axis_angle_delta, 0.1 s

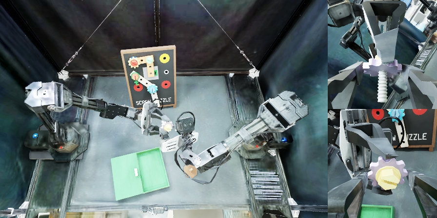R -17 -39 245, 77 44 -46, 34 -89 -29, 53. L -13 -37 246, -40 -90 19, -57 8 -82, 52. Camera -286 -20 962, 44 -1 -90, -1 -100 0

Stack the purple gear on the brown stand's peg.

right gripper: 5.9
left position: -1.3 0.0 0.1; rotation: -0.28 -0.48 -0.83 1.8; gripper: 1.1
